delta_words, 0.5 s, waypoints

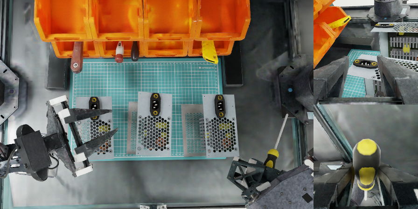R 263 639 -48, 40 89 20, -87 31 37, 25. L -84 552 55, 92 16 37, 34 17 -92, 33. Camera 806, 2 99 16, 100 -2 0

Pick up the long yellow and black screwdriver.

R left 47 up 119 away 25 tipnear 26 ccw 5 tipright 2 close 25 L right 99 up 28 near 29 tipaway 9 cw 9 tipright 19 open 1
